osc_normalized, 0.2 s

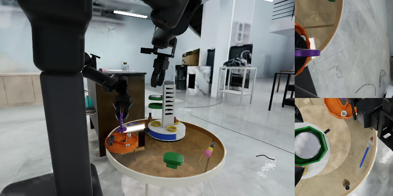R 403 -6 272, -13 16 -98, 80 60 -1, 70. L 199 -27 126, -31 -79 -52, -93 36 1, 10. Camera -2 -698 377, 44 87 -21, 89 -45 1

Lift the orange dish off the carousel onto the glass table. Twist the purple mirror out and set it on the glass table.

[0.000, 0.000, 0.000, 0.000, 0.000, 0.000, -0.49, -0.014, -0.017, -0.037, 0.005, -0.013, -0.018, 1.00]
